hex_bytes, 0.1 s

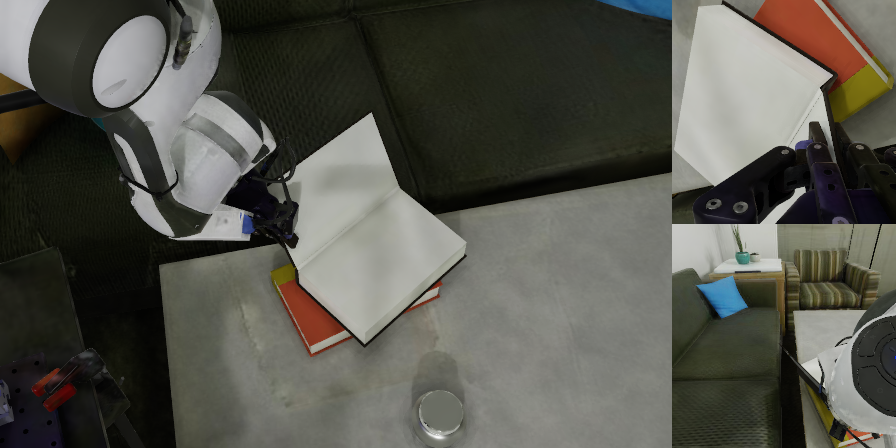R -75 959 623, 48 88 -8, -82 48 32, 11. Camera 1093, 0 83 56, 100 0 0

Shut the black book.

8008077FF7F57FF802FF6
